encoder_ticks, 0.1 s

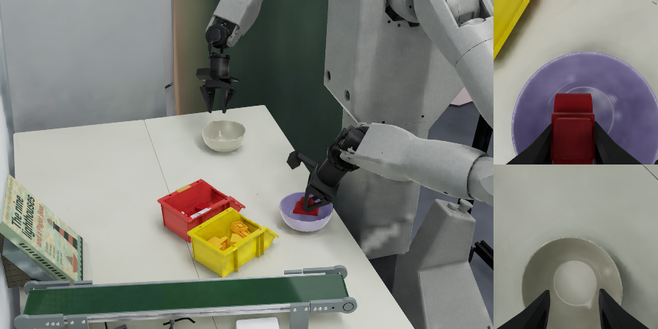R joints -48 -91 89 118 -56 -23 22, 358 -337 117, 19 50 -84, 79 -59 -17, 40. L joints -12 58 -49 -136 62 41 -45, 248 123 67, 41 -25 -88, -51 -86 1, 30. Camera 797 1475 1054, -24 -82 -52, -96 28 0
1503,1016,3061,3391,1410,1790,2303,40,1913,2707,1491,504,2756,2511,1534,30

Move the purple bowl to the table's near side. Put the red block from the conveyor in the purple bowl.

1500,1001,3058,3361,1417,1810,2340,42,1914,2705,1487,516,2739,2499,1540,0
